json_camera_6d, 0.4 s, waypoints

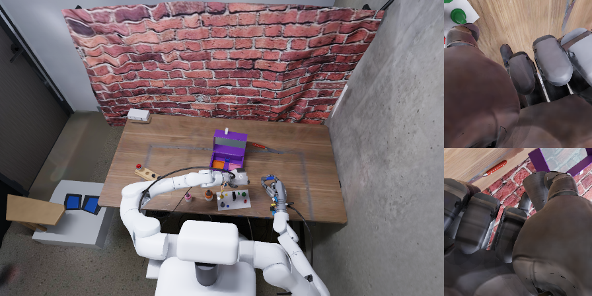R 245 182 1457, -63 -30 72, -72 57 -39, 24, tips -58 -148 233, -57 -181 234, -28 -144 134, -8 -148 132, 10 -153 129. L 104 202 1435, -1 17 98, 89 -45 9, 34, tips -68 144 219, -68 186 219, -32 146 134, -10 144 129, 6 152 117. Camera 1440, 2 -56 -83
{"right": {"position": [0.245, 0.182, 1.457], "rotation": [0.297, 0.764, 0.573, -0.721, 0.573, -0.389], "gripper": 0.024, "thumb": [-0.058, -0.148, 0.233], "index": [-0.057, -0.181, 0.234], "middle": [-0.028, -0.144, 0.134], "ring": [-0.008, -0.148, 0.132], "little": [0.010, -0.153, 0.129]}, "left": {"position": [0.104, 0.202, 1.435], "rotation": [-0.456, -0.877, 0.152, 0.890, -0.448, 0.085], "gripper": 0.034, "thumb": [-0.068, 0.144, 0.219], "index": [-0.068, 0.186, 0.219], "middle": [-0.032, 0.146, 0.134], "ring": [-0.010, 0.144, 0.129], "little": [0.006, 0.152, 0.117]}}

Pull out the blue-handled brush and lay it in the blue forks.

{"right": {"position": [0.240, 0.180, 1.459], "rotation": [0.297, 0.764, 0.573, -0.721, 0.573, -0.389], "gripper": 0.000, "thumb": [-0.058, -0.148, 0.233], "index": [-0.057, -0.181, 0.234], "middle": [-0.028, -0.144, 0.134], "ring": [-0.008, -0.148, 0.132], "little": [0.010, -0.153, 0.129]}, "left": {"position": [0.126, 0.159, 1.428], "rotation": [-0.664, -0.653, 0.365, 0.737, -0.654, 0.169], "gripper": 0.036, "thumb": [-0.068, 0.144, 0.219], "index": [-0.068, 0.186, 0.219], "middle": [-0.032, 0.146, 0.134], "ring": [-0.010, 0.144, 0.129], "little": [0.006, 0.152, 0.117]}}
